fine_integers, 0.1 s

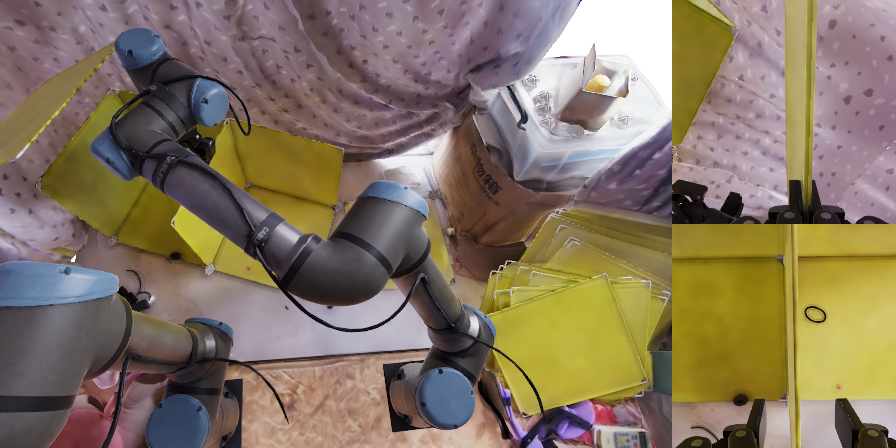R 585 258 398, 0 1 -100, -36 -93 -1, 49. L 457 575 568, 93 -36 0, 18 46 87, 5. Camera 64 -7 1098, 41 -8 -91, -9 -99 5
58480,25841,39809,-30837,5672,-33,4902,45729,57462,56821,10399,12072,5324,469

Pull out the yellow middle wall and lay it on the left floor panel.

58543,25854,39480,-30863,5677,18,4929,45731,57481,56794,10397,12059,5325,0
